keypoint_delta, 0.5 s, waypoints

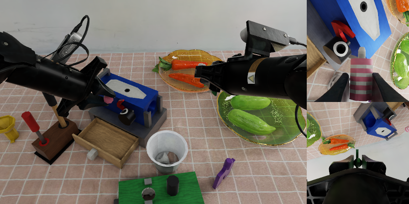R 109 292 355, -35 59 72, -92 -35 -16, 17. L -114 341 356, 55 74 39, 67 -67 33, 19. Camera 529, -2 71 70, 100 3 0

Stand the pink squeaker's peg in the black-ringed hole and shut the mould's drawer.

R500500500485494498515505503 L501492515495498504533473505
